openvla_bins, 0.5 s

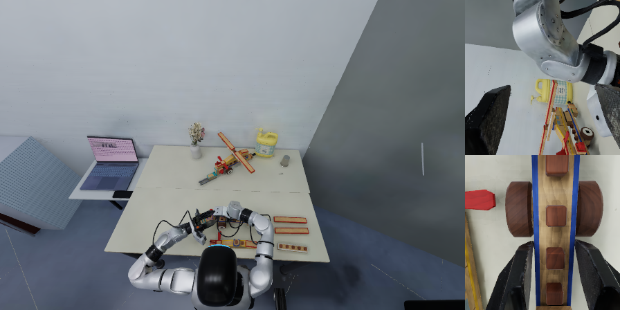R -32 364 999, -24 62 75, 4 -76 65, 31. L -88 288 817, 90 -32 31, 5 76 65, 71. Camera 1066, -1 -65 -76

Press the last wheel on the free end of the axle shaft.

128 131 131 128 128 128 0 128 128 128 128 128 128 221
